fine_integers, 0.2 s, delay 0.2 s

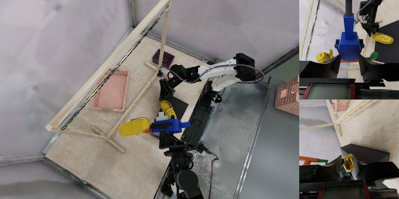R 272 -80 135, 47 74 -48, -24 -41 -88, 41. L 168 129 381, 54 -83 -16, -49 -15 -86, 62. Camera 206 209 1007, 14 -27 -95, -89 -46 0
27239,-8016,13495,-20101,5651,-3499,4111,16801,12933,38064,-12333,20211,-20147,6196

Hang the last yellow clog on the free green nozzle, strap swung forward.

27617,-7824,13269,-20165,5931,-3428,4028,16813,12958,38409,-12245,20089,-20256,2155
